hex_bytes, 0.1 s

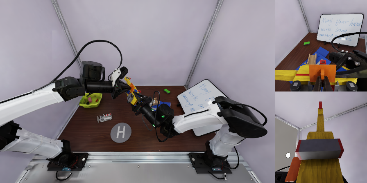R -25 341 383, -64 -29 71, -46 89 -6, 44. L -51 288 390, 84 35 41, 39 15 -91, 5. Camera 651, 0 63 78, 100 1 0

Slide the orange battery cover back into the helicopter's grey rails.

800800800800800800FFF7E37F77FD800800800F9E
